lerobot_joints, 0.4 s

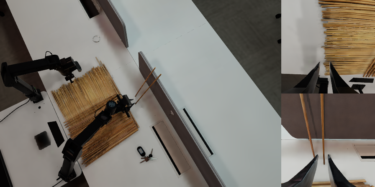R joints 25 129 96 10 24 9, 597 -95 122, 91 -1 -41, 0 -100 2, 25. L joints -3 95 75 -68 -1 -5, 300 291 102, -2 1 -100, 4 -100 -1, 26. Camera 542 -332 1303, 11 22 -97, 87 -49 -1
{"right_j1.pos": 25.0, "right_j2.pos": 129.2, "right_j3.pos": 95.6, "right_j4.pos": 9.9, "right_j5.pos": 24.4, "right_j6.pos": 9.2, "right_grip.pos": 29, "left_j1.pos": -2.8, "left_j2.pos": 95.2, "left_j3.pos": 75.3, "left_j4.pos": -68.1, "left_j5.pos": -1.0, "left_j6.pos": -4.7, "left_grip.pos": 29}

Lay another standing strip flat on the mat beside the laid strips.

{"right_j1.pos": 23.4, "right_j2.pos": 138.8, "right_j3.pos": 109.1, "right_j4.pos": 6.4, "right_j5.pos": 23.0, "right_j6.pos": 8.5, "right_grip.pos": 30, "left_j1.pos": -2.8, "left_j2.pos": 95.2, "left_j3.pos": 75.3, "left_j4.pos": -68.1, "left_j5.pos": -1.0, "left_j6.pos": -4.7, "left_grip.pos": 29}
